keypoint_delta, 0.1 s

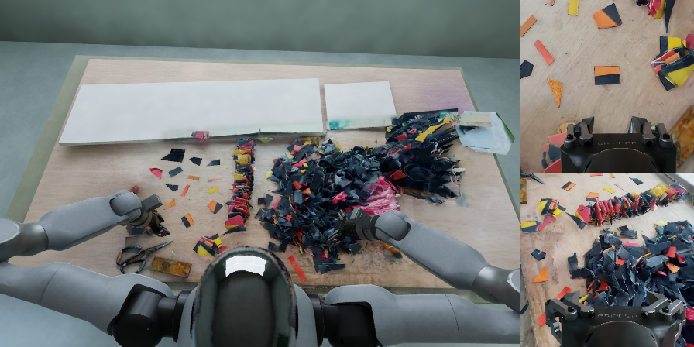R 253 1062 324, -51 82 27, 45 -1 89, 101. L -351 1154 349, 17 98 9, 52 -1 -85, 61. Camera 1230, 2 89 46, 100 -2 0

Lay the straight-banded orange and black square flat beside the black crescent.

R500500500498500496502500504 L566518550480505480471505491
